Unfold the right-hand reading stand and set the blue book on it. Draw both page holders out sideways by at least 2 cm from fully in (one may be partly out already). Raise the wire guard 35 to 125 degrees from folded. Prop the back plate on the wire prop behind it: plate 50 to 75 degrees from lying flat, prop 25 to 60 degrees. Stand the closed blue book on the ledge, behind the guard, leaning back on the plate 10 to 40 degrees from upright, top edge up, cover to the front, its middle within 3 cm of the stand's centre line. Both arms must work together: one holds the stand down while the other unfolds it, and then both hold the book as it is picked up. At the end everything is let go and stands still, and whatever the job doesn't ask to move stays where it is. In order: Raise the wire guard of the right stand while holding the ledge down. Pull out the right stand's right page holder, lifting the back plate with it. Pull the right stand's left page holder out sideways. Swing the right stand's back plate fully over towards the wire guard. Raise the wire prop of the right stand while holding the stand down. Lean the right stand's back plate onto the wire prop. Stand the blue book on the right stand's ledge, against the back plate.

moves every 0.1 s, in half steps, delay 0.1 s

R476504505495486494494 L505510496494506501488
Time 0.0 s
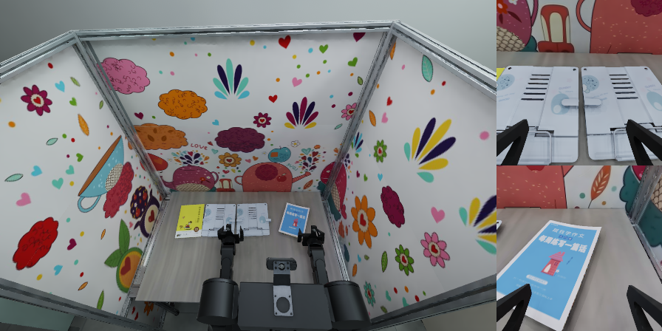C546 R579792393502541591600501497099e589785273 L466787397503535594600498497099e452786277

R452510506491472485494 L505522494489512501488
R440506512492466481490 L503528492486514505482
R447510513490466480494 L500532493487514507489
R447514510489466479490 L509534492486514505482
R450516509489466479493 L506536492485514503488
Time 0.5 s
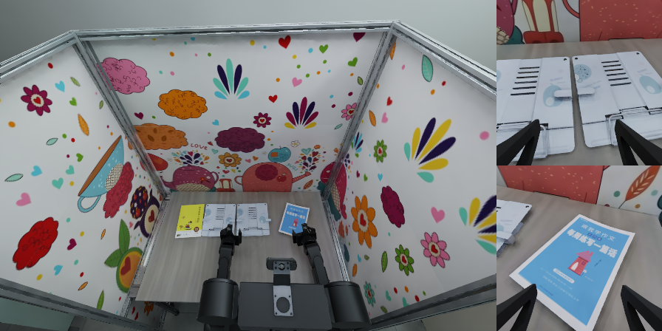C546 R566793395486547587597491521085e593784279 L468791396512543590599500486073e447785277

R447516510490466480490 L506534492485514503482
R447516510489466481494 L502532494486514505488
R448516508487466480490 L505530496486514505482
R451516511487466480494 L504532495486514505488
R449516511489466481490 L506532495486514505482
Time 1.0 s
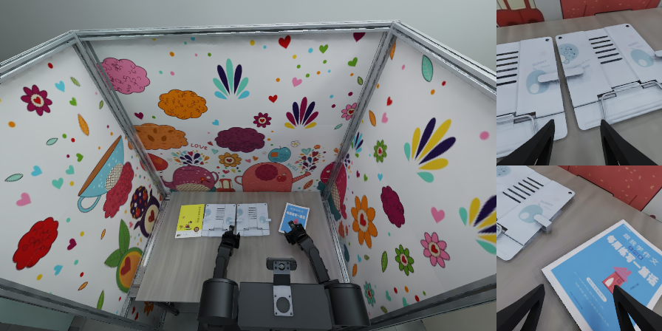C546 R551795397469558575584479550069e599782292 L471798393523554581596501473043e441783279

R450518509489466481494 L503534492485514506489
R450520507487466480490 L505532494485514503482
R453520509487468480494 L502532497486514505488
R451518511489468481490 L498522499492508504494
R450518509487468480494 L496512502
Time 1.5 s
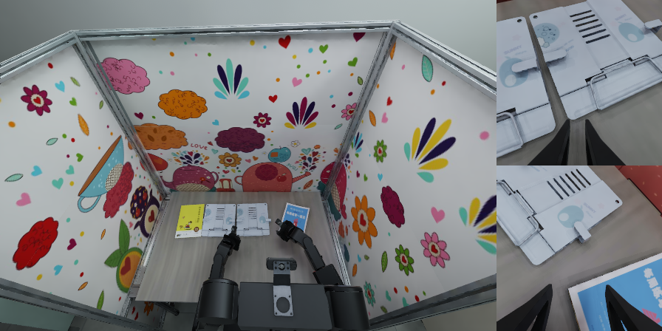C546 R538798399460569561564473572054e600778307 L473804391530562572592501461015e436781282

R444518507486468482490 L497506500
R435516508487466485493 L497506500
R431516508487466485490 L497506500
R435516508488468483494 L497506500
R440516506488470486490 L499504502
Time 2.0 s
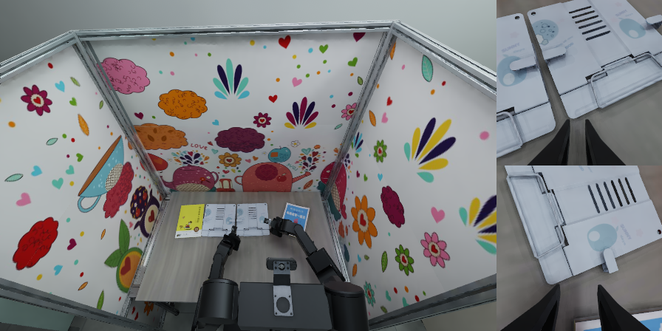C546 R524801402458582540532473591037e596771326 L473805391530564571592501460015e435781283

R446516504489474489494
R459514501490480490500
R477512500493488492500
R478510499494490495493
R478510496494488495493
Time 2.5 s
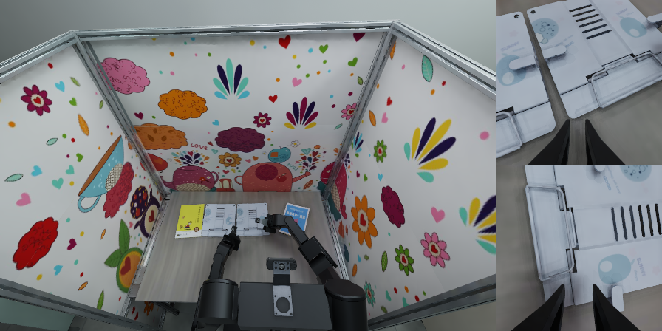C546 R515803404460587528514476596027e589765339 L473805391530564571592501460015e435781283

R474506498494488495500
R474502498495490496500
R477504497495490496500
R478506496495490496500
R477506497495490496500
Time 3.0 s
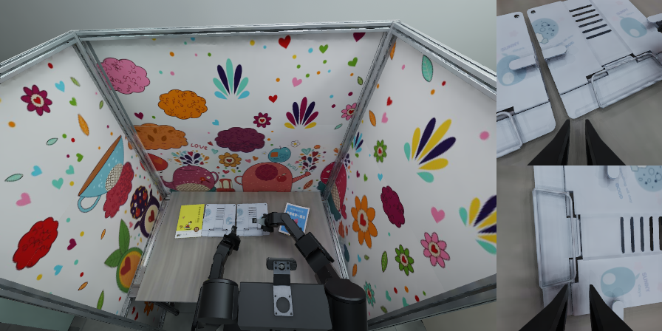C546 R511804404462590522505478598021e585762343 L473805391530564571592501460015e435781283

R482504497497492498500
R490504497
R495504496
R495504496
R494502495
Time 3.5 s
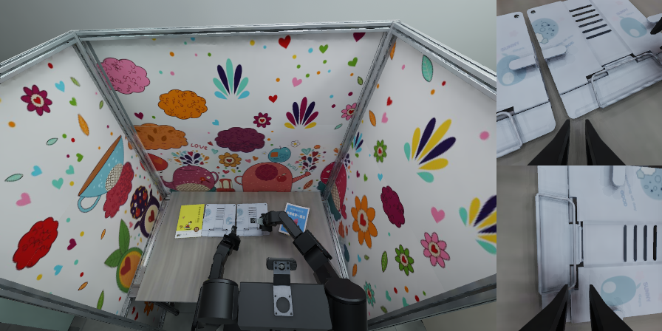C546 R509804405462590519501480598021e583760345 L473805391530564571592501460015e435781283

R494500495
R495500496
R497500498
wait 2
R493516502 L506508515
R490526503 L512514524
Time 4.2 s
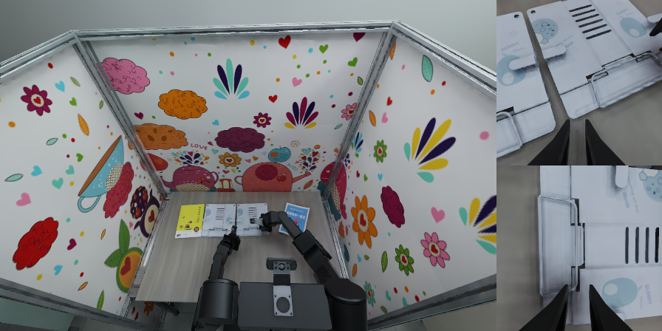C546 R508804404461590519500480598021e583760346 L473806392530564570592501460015e435781283

R493532502501500498500 L515518529
R497520500 L511514516
R500518500500500497496 L514516508
R498516499 L514516508
R497518498 L514516511
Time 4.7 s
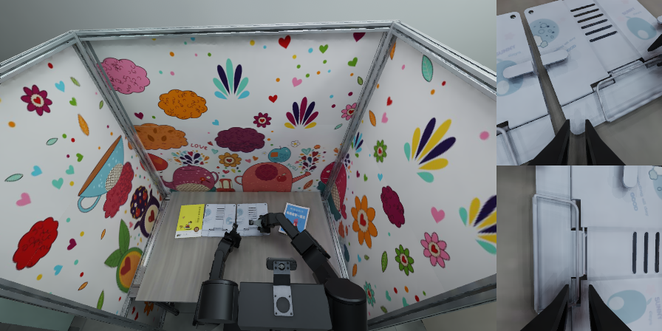C546 R506809405461590519500479598019e581760346 L474809396530564570591501460015e436781288

R498514499 L513514510
R500516497 L510514503
R498516496 L508516496
R499516494 L505516494
R500516493 L506514492
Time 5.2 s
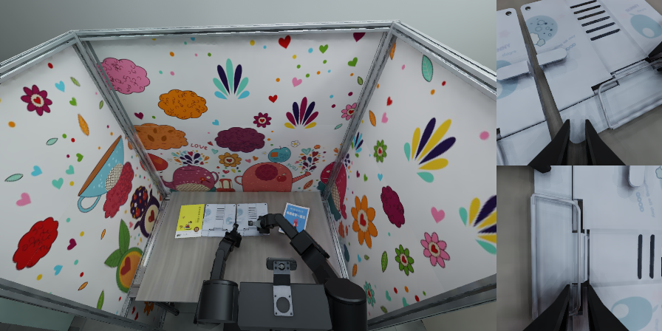C546 R505811405461590520500479598017e580760346 L474811398530564571592501460015e436781289

R504514495 L506512492
R502514494 L506510492
R505514494 L506510492
R505514494 L506510492
R505514494 L506510492
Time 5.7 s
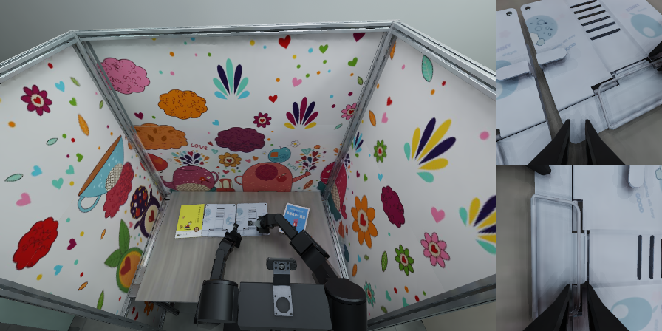C546 R505811405461590520500478598017e580760347 L474811398530564571592502460015e436781289

R505514494 L505508494
R505512494 L505508494
R505512494 L504506495
R503512492 L504506495
R503512492 L504506495
R503512492 L504506495
R503512492 L502506494
R503512492 L504506495
R503512492 L502506494
R503512492 L504506495
R502512494 L504506495
R503512492 L504506495
R501508496498500499495 L500512493
R500502497498500499495 L500518490
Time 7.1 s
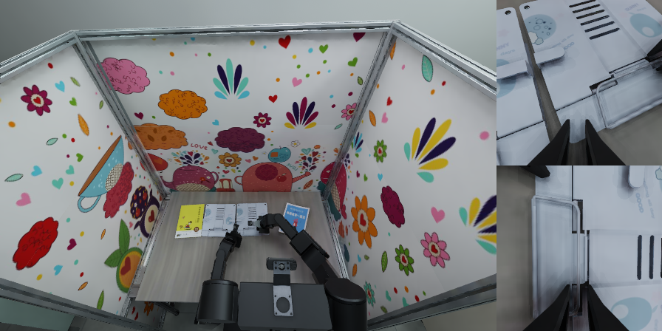C546 R505811405461590520500478598017e580760347 L475812398530563571592501460015e437782289

R501502496498500499493 L502518491
R499504494497500500495 L502518491
R501504496499500502495 L500518493
R501504496499500502495 L502518491
R501504496497500500495 L502518491
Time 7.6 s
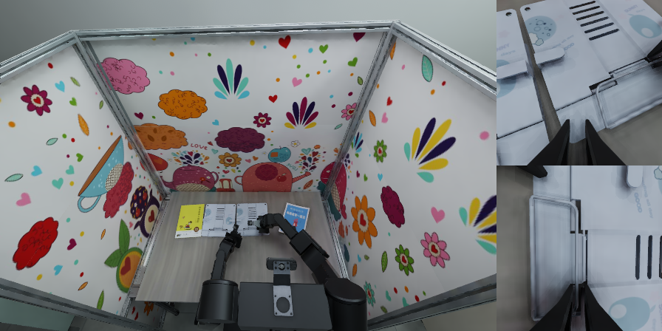C546 R505811406462590520500478597011e580760346 L475812398530562572592502460015e437782289

R501498496512500501506 L500518493
R501492496524500501506 L500518490
R503488487530498500506 L499516492
R504482485532496502500 L499516492
R504480488533496503500 L499516492
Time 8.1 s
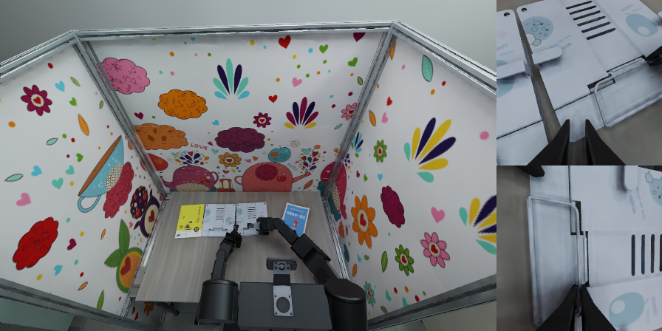C546 R504811406463586535500463593005e582763343 L475812398530562572592501460015e437782289

R503476487532496504500 L499518492
R501472488533498503500 L499516492
R503474487533498503506 L499516492
R501476486532496504500 L499516492
R502476484530496503500 L497516490
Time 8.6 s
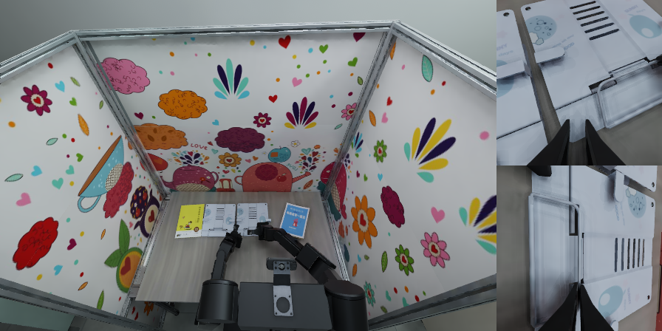C546 R505808404463573557500438579003e587768335 L475812398530562572592501460015e437782289

R502478484532496502500 L497516490
R502478481533496503500 L499516492
R502480481530496503500 L498516493
R503482480530498503500 L496516492
R502486484519498502500 L497516490
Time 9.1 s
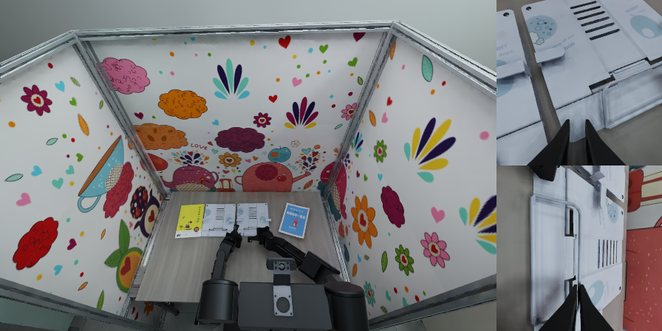C546 R505806402463554576500419558003e591771329 L475812398530562572592501460015e437782289

R501492488 L496516492
R502492494 L496516492
R502492494 L496516492
R502492494 L498516493
R502492494 L496516492
R502492497 L499516492
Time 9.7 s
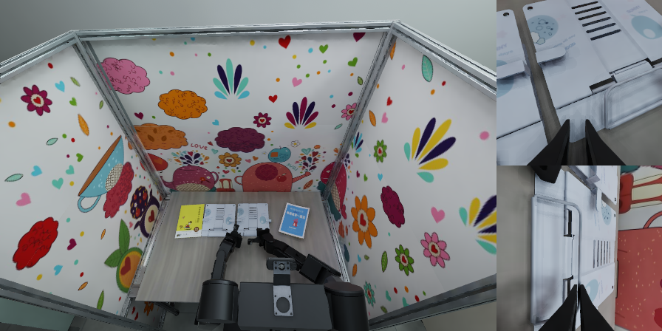C546 R505805401463550578500416554003e591772327 L475812398530562572592501460015e437782289

R501494498 L496516492
R503494500 L497516490
R502496501 L496516492
R502496501 L496516492
R500496503 L496516492
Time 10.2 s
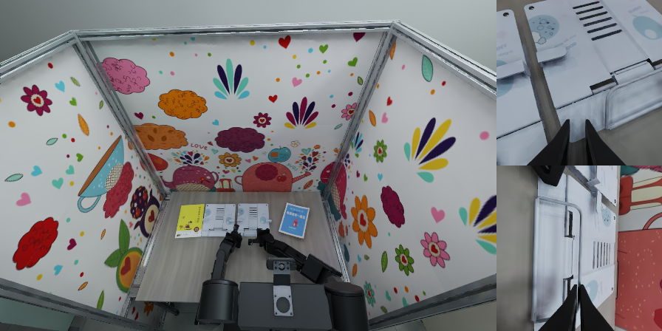C546 R505805400462550578499416554003e592772327 L475812398531562572592501460015e437782289

R502496504 L496516492
R502498504 L496516492
L496516492
L496516492
R502498501500500500527 L496516492
R502498501500500500527 L496516492
R502502501498500499518 L496516492
R506508502 L496516492
R506506502 L496516492
R504506501 L496516492
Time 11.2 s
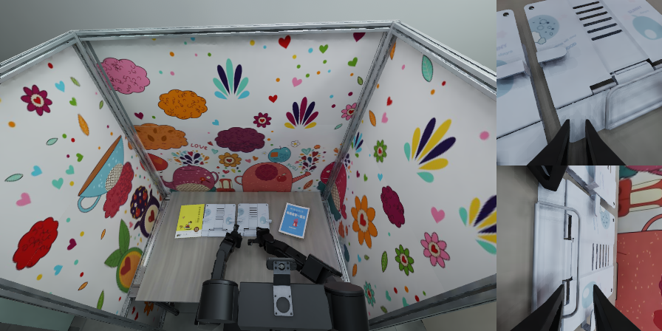C546 R504804400461550577500416554029e592772328 L475812398531562572592501460015e437782289

R504504501 L496516492
R502508504486500499500 L496516492
R500510507473500499500 L496516492
R500498523472502501500 L496516492
R493494525469504501500 L496516492
R482494517469502501500 L496516492
R475492513469500504500 L496516492
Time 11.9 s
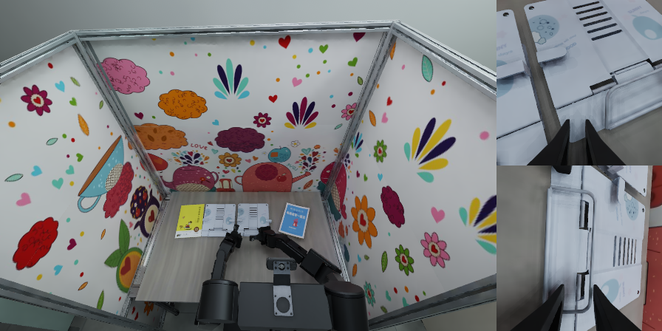C546 R507808400462570561498434575029e592769332 L475812398531562572592501460015e437782289

R481496515470502502500 L496516492
R487500517469502501500 L496516492
R483500512468502503500 L496516492
R483498512469502501500 L496516492
R481500508466500502500 L496516492
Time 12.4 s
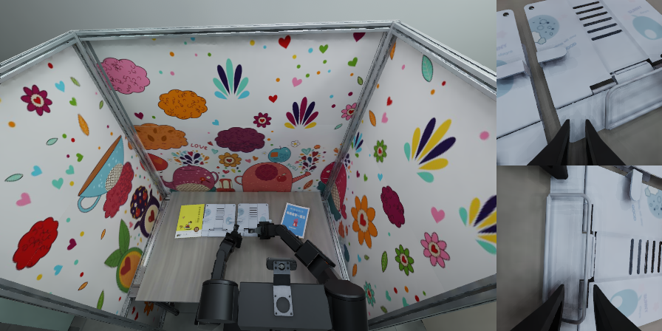C546 R506809401462584538499459591029e586766338 L475812398531562572592501460015e437782289

R482502507466502502500 L496516492
R484500508482502501500 L496518492
R484500505 L496516492
R485498483486498502500 L496518492
R482498468474498500500 L496516492
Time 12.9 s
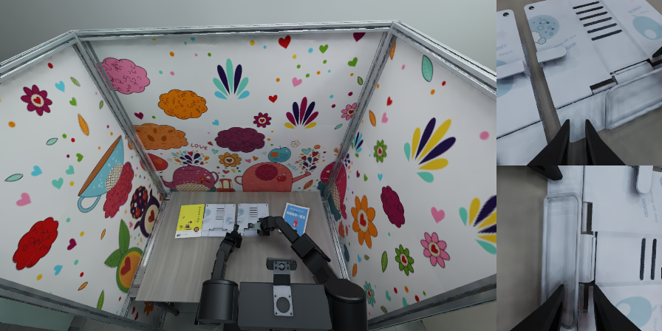C546 R506811401463590521499477597029e581763343 L475812398531562572592501460015e437782289

R479488469482500504500 L496516492
R477480467492500504500 L496516492
R480480460 L496516492
R478486453 L496516492
R482494451 L496516492
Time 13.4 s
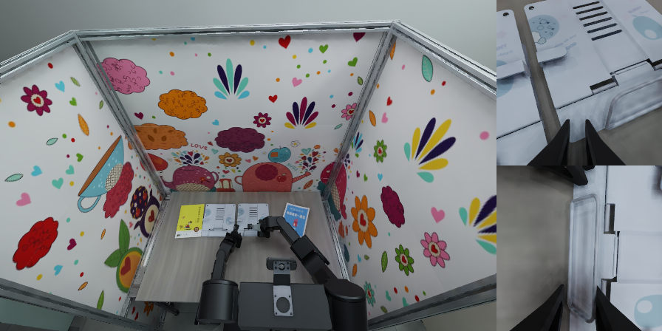C546 R505808394464592511500488599029e580765340 L475812398531562572592501460015e437782289

R490496454e512518474 L496516492
R495496474e513508487 L496516492
R503498490 L496516492
R507476498508498499500 L496516492
R514452498513498500500 L496516492
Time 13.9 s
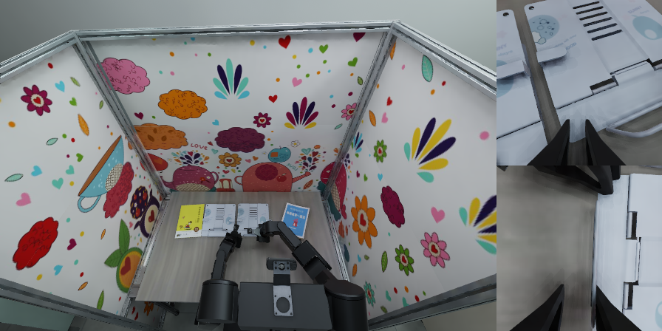C546 R504807388462592512500487599029e582769336 L475812398531562572592501460015e437782289

R518446506512508501505 L496516492
R519454515509520502505 L496516492
R512472517502528504506 L496516492
R511490519496534502500e500506493 L496516492
R507500520492536501500e495504496 L496516492
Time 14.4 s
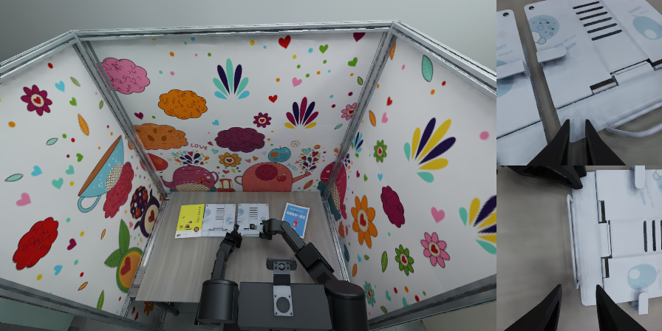C546 R510799392466591522516482597036e585770333 L475812398531562572592501460015e437782289

R507498520493532500500 L496516492
R506500522493534500500 L496516492
R499498522493536502500 L496516492
R489500514492534504506e476502502 L496516492
R491502515490534503506e481498508 L496516492
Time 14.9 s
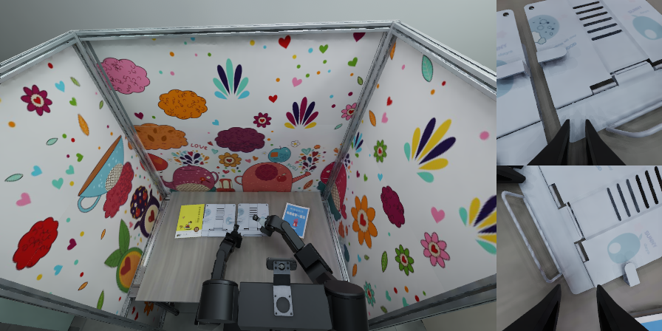C546 R515799398475593527545487589036e583771332 L475812398531562572592501460015e437782289

R499504517490532500506 L496516492
R499498524492534501500 L496516492
R492492527493536502500 L496516492
R490492525493536502500e474488520 L496518492
R495496526492534501500e479484527 L496518492
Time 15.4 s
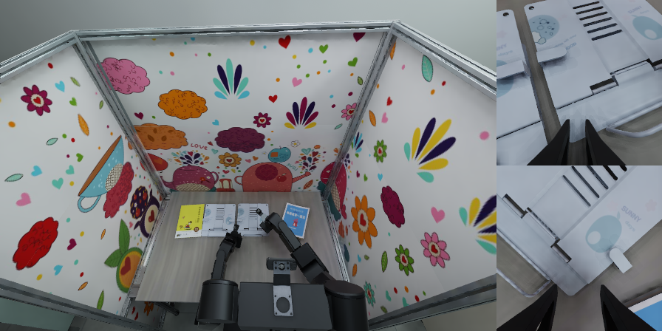C546 R518800403484595526575495566044e578771333 L475812398531562572592501460015e437782289

R499496527492530497500 L496516492
R499502524491534498506 L496516492
R489500521490534503506 L496516492
R490494525493536502506e474478530 L496516492
R495494526493536502500e482472537 L496518492
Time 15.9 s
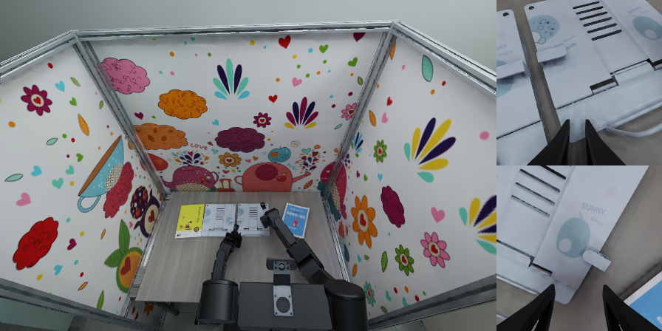C546 R521801409492597523593498538050e574769337 L475812398531562572592501460015e437782289

R492496517497516498500 L496516492
R496502512494516498500 L496516492
R494502511493520500500 L496516492
R486498515494520501500e484476528 L496516492
R483490512499510502500e496474528 L496516492
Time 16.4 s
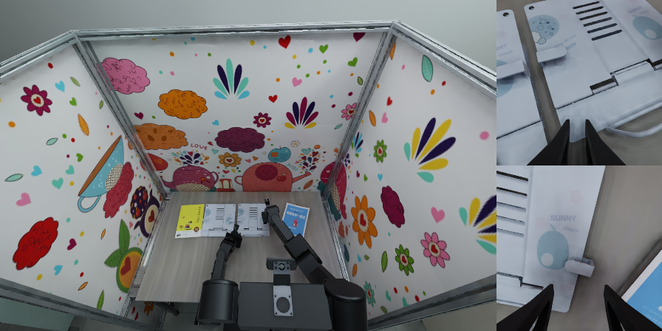C546 R524801413497598518599500516052e572765342 L475812398531562572592501460015e437782289

R491492511500506497500 L496518492
R504502511497516498500 L496516492
R506504512494520498500 L496516492
R497498513496516499500e492472527 L496516492
R483492509499508502500e493476522 L496516492
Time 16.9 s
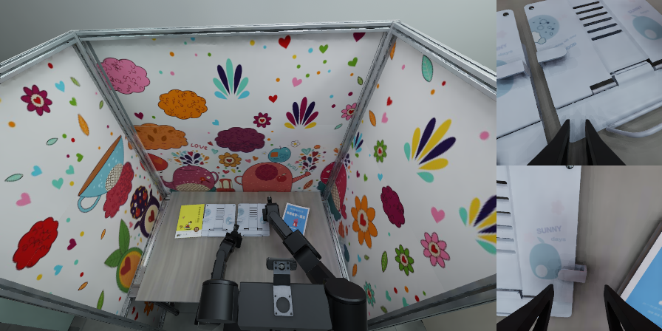C546 R525801416500599516600500501052e571761346 L475812398531562572592501460015e437782289

R488492506 L496516492
R494500501 L496516492
R494500501 L496518492
R494500501 L496516492
R493500500 L496516492
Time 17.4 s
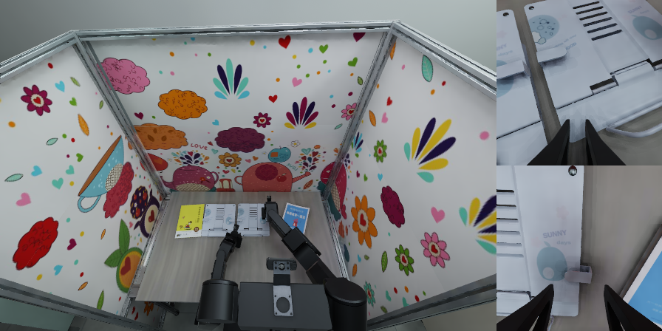C546 R524800417500599515600500500052e570758349 L475812398531562572592501460015e437782289

R493500500 L496516492
R493498500 L496516492
R491498498 L496516492
R491498498 L496516492
R493498500 L496516492
L496516492
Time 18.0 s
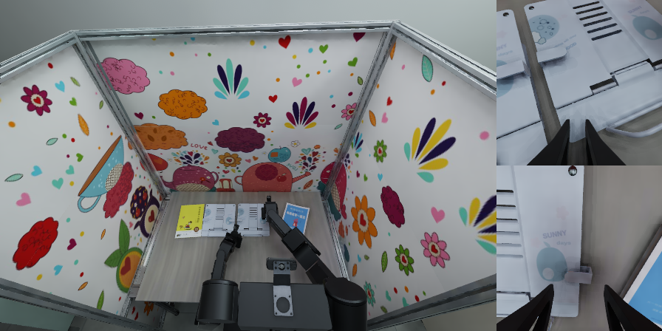C546 R524800417501599516600499500052e570758349 L475812398531562572592501460015e437782289

L496516492
L496516492
R501520498500502500500 L496516492
R501540498497504500500 L496516492
R502550494494504501500 L496516492
R502552491493506502500e498496503 L496516492
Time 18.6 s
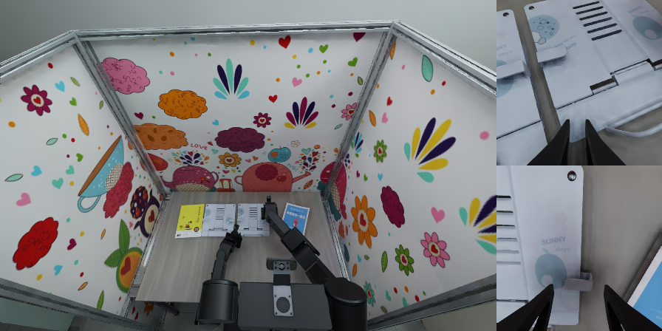C546 R524803418502598517600499499052e569758349 L475812398531562572592501460015e437782289

R502544491494504501500e502492507 L496516492
R511530499498500493500 L496516492
R514512505500502497460 L496516492
R510506503500500500460 L496516492
R508506499497500500462 L496518492
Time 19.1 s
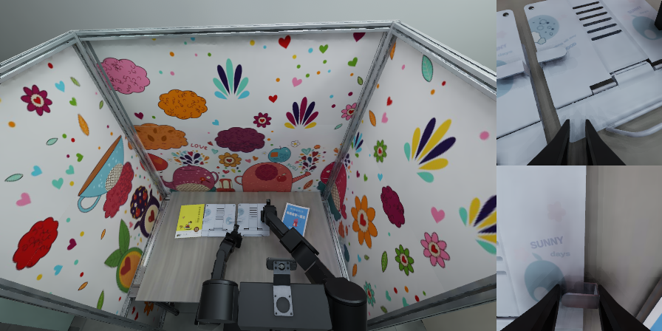C546 R523810417501599515600499497036e568757349 L475812398531562572592501460015e437782289

R508506499497502500467 L496516492
R508506499498502499467 L496516492
R508506499497502500467 L496516492
R521506499500500500490 L496516492
R532504497 L496516492
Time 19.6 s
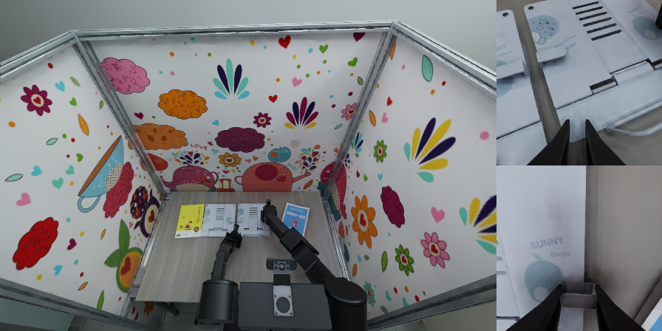C546 R523810417501599515600500497033e569758349 L475812398531562572592501460015e437782289

R537494498517500498490 L496516492
R535488497532502497490e558526471 L496516492
R520482493542500497490e552530465 L496516492
R516478492541496496490 L496516492
R510480487541498496490 L496516492
